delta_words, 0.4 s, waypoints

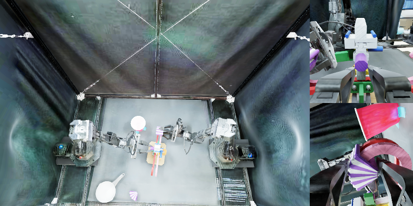R 51 1115 336, -97 3 23, -5 94 -33, 43. L -9 1107 220, 99 2 -16, -16 0 -99, 19. Camera 1240, 1 90 44, 100 -1 0

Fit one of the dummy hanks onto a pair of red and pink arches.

R down 6 away 6 tipnear 14 tipleft 2 close 43 L near 1 tipaway 0 close 11
